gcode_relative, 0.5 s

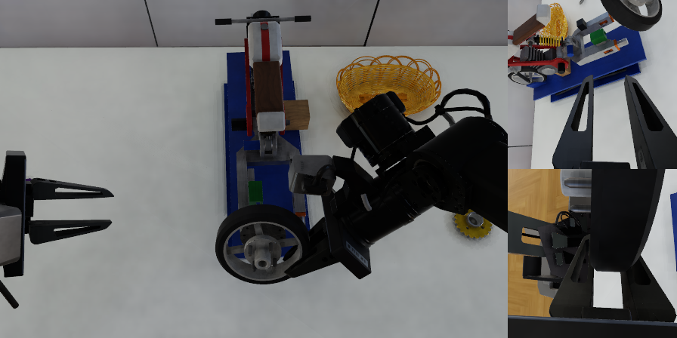R 180 -33 156, -35 73 -59, 86 -1 -52, 22. L 202 172 260, 22 -87 -43, -84 5 -54, 27. Camera 37 12 684, 45 1 -89, 2 -100 0

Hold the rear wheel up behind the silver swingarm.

T1 G91 G1 X0.0 Y0.0 Z0.0 A0.0 B0.0 C0.0 S0.0
T2 G91 G1 X-4.5 Y-10.0 Z-35.6 A4.5 B31.6 C-2.7 S28.2
